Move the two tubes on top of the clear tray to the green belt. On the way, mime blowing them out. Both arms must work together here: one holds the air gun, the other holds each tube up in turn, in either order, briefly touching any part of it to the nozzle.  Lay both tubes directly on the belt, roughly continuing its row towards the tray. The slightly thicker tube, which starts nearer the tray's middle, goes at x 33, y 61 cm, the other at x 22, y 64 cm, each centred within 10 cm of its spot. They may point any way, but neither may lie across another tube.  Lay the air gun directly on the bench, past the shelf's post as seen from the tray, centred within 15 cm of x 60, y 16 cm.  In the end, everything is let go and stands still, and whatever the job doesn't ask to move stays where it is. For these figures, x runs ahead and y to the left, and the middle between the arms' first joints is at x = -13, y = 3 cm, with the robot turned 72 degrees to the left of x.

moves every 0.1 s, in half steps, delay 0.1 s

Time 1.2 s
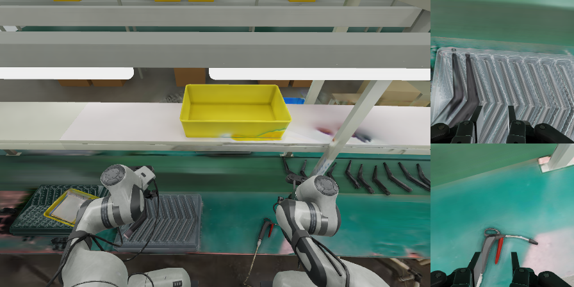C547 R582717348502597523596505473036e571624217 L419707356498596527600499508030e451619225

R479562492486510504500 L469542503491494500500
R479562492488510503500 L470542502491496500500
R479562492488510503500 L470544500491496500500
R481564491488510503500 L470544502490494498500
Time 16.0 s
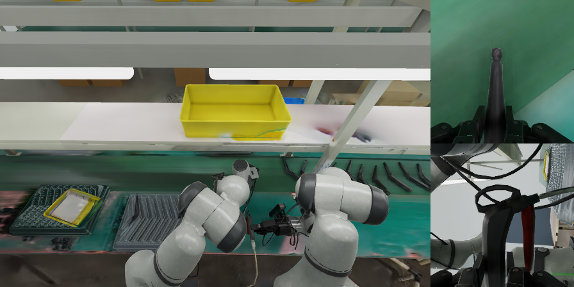C547 R538723328402482489483598499027e585623315 L546768410517596524582499443026e497639308

L548504553501488502490
L549504550500488500490
L549502550500488500490
L549502550501488502490
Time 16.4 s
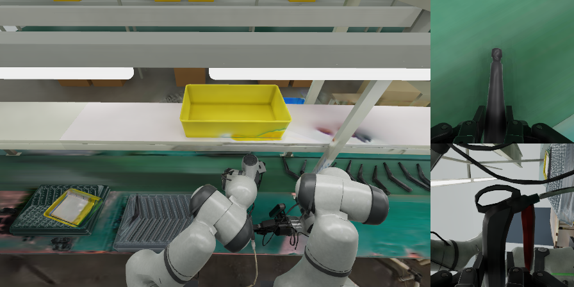C547 R538723328402482489483598499027e585623315 L557768420516595525587499450026e503649311

L550504552499486503490
L552504553501486502490
L550502552501488502490
L545504548501488502490
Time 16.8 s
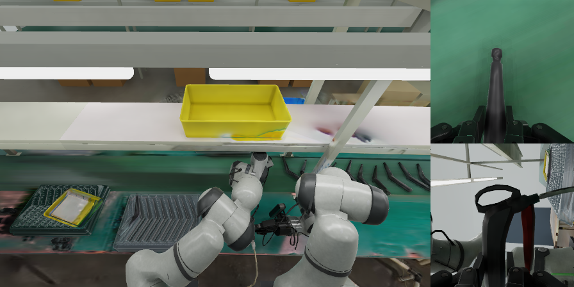C547 R538723328402482489482598499027e585623315 L568769429513595527591500459026e507661315

L528502533499492503490
L522502530500494500490
L519502527500494500490
L521502528500494500490
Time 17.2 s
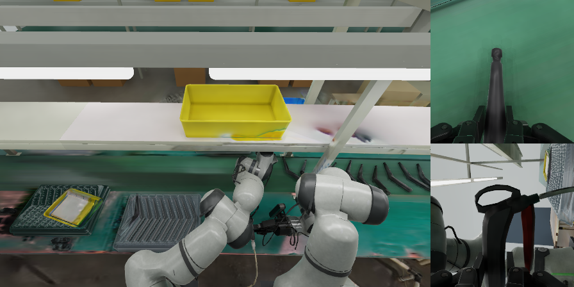C547 R538723328402482489482598499027e585623315 L574769435512596527593499463026e507671320

L520504524
L511500519501496502490
L504506514
L504512509
